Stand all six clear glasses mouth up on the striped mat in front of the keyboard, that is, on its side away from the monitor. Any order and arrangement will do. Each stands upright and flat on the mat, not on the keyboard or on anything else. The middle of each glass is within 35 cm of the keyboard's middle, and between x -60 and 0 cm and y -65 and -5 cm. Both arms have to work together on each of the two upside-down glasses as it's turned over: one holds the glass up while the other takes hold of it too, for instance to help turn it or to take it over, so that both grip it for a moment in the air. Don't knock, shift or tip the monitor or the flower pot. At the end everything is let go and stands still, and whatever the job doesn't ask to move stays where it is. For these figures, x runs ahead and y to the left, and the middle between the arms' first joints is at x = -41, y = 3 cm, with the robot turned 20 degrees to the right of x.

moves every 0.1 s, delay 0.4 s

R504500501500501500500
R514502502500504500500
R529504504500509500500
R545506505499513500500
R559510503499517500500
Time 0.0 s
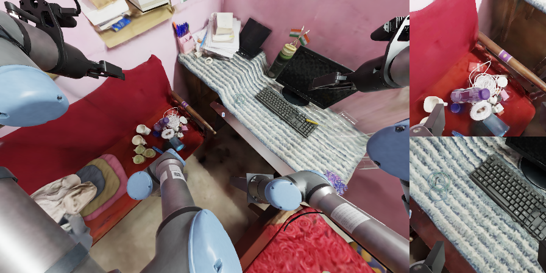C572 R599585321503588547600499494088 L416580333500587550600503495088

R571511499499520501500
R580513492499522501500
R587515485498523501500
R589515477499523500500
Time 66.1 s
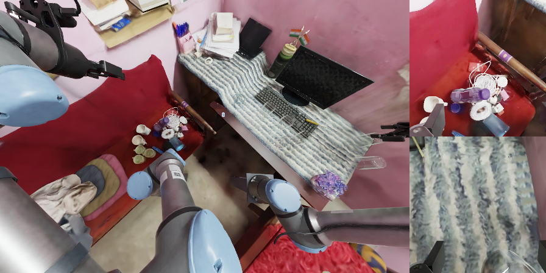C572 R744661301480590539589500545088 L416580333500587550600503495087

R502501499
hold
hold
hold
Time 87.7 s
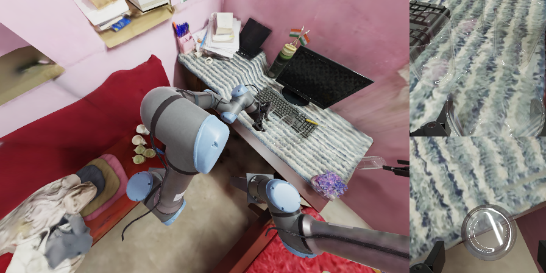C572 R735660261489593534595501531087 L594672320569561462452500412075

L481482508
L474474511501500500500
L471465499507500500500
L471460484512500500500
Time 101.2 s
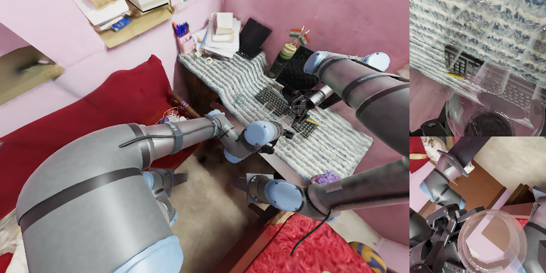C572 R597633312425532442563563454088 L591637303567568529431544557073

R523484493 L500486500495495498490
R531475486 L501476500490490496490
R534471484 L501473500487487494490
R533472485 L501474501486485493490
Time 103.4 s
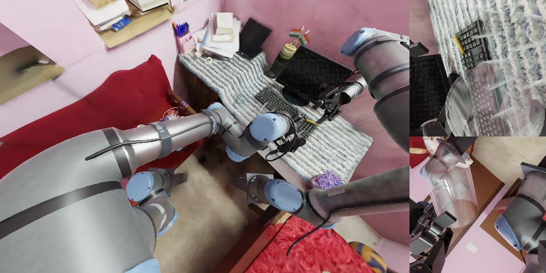C572 R617618308425532442563563454087 L591626304567568529438573471073

L491533538476481491490
L489535541473479490490
L485536542472478489490
L483536542471478489490
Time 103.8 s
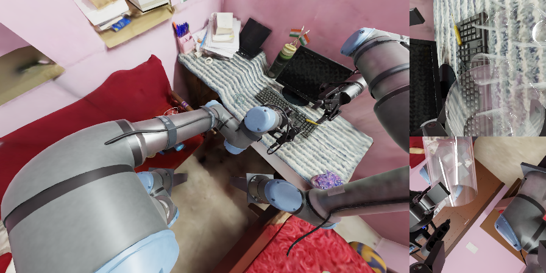C572 R617618308425532442563563454087 L589635316568568525452568444073

L481534540472478489490
L480532538472479490490
L479530536474480490490
L479527532476482491490
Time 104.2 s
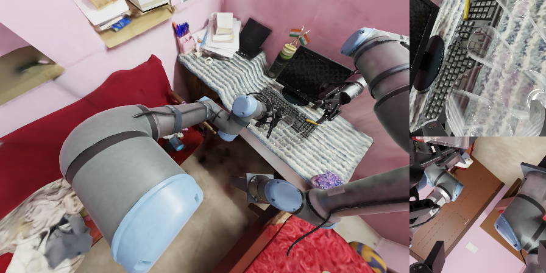C572 R617618308425532442563563454087 L585646329571567521477550417073

L480524527479484492490
L483519522482487493490
L487515516486491494490
L492509509491495496490
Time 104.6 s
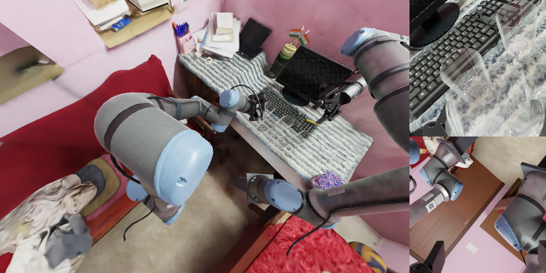C572 R617618308425532442563563454087 L577657342575564518506520402073

L496505503496498499490
L499502500
hold
hold
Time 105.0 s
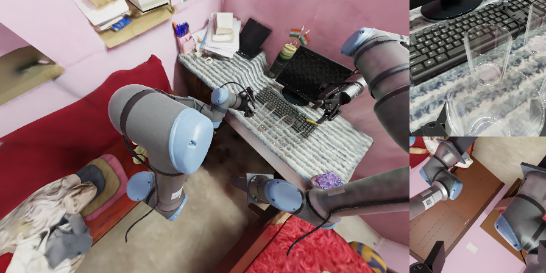C572 R617618308425532442563563454087 L572662349577561515519500402073

hold
L500504500
L500508500
L500512500
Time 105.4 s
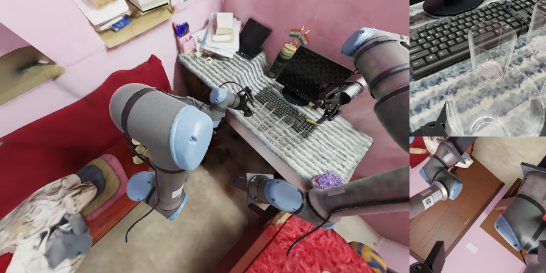C572 R617618308425532442563563454087 L572663349577562515520500402073

L500513500
L500513500
L500512500
L500511499
L500511499
L500509499
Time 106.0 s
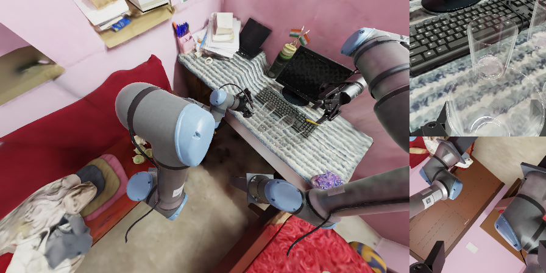C572 R617618308425532442563563454087 L572668349577562515520500402073

L499508500
L499505500
L499504500
L500502500500500500515
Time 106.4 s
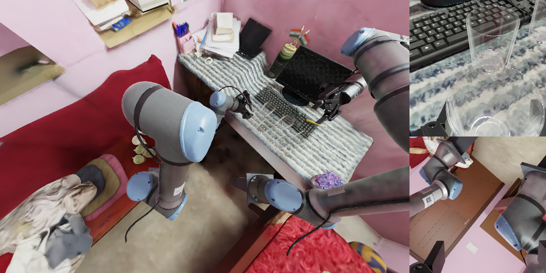C572 R617618308425532442563563454087 L572671349577562515520500402073

L500502500500500500515
L500501500500500500515
L500501500500500500512
L495497500
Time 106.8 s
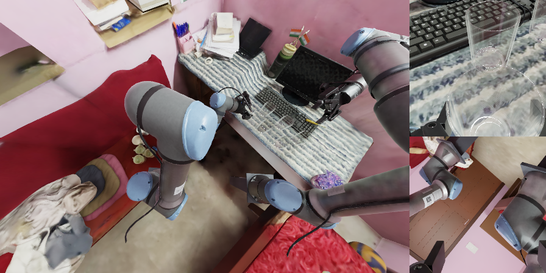C572 R617618308425532442563563454087 L572672349577562515520500402074

L490493499
L479483496
L473475494
L466463494
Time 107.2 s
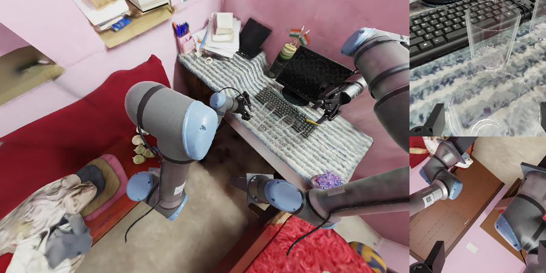C572 R617618308425532442563563454087 L571671349577562515520500402087

L466455494
L467448494
L470447494
L471447495
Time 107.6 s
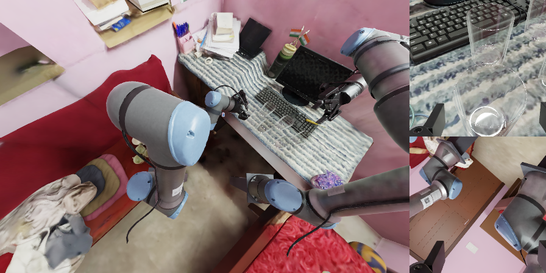C572 R617618308425532442563563454087 L561662347577562515520500402087

L471447495
L475454495
L479460496
L488478498
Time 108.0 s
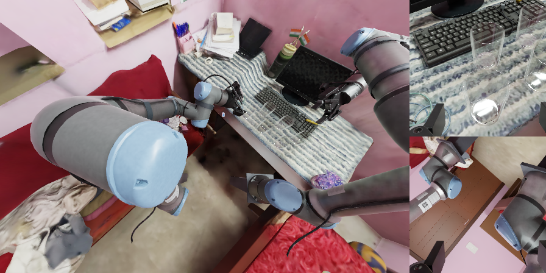C572 R617618308425532442563563454087 L550643345577562515520500402087

L495490499
hold
hold
hold
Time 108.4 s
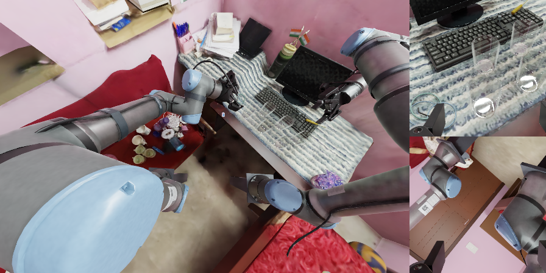C572 R617618308425532442563563454087 L543630343577562515520500402087

hold
hold
hold
hold
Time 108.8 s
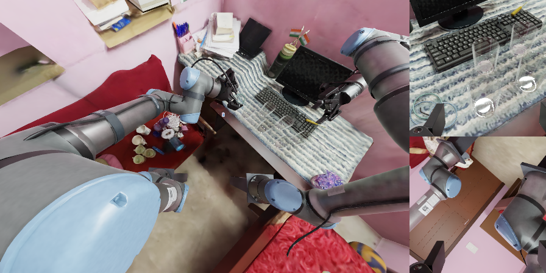C572 R617618308425532442563563454087 L544630343577562516520500402087

hold
hold
hold
hold
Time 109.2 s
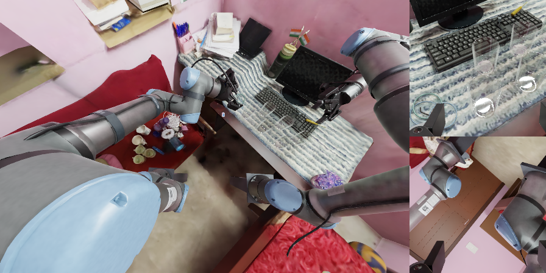C572 R617618308425532442563563454087 L544630343577562515520500402087

hold
hold
hold
hold
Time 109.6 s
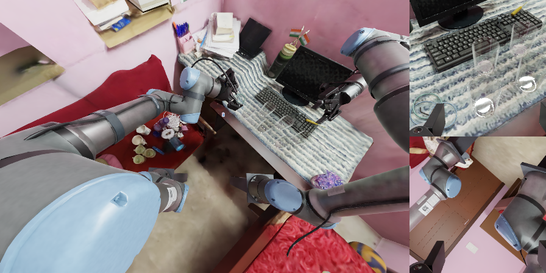C572 R617618308425532442563563454087 L544630343577562515520500402087

done
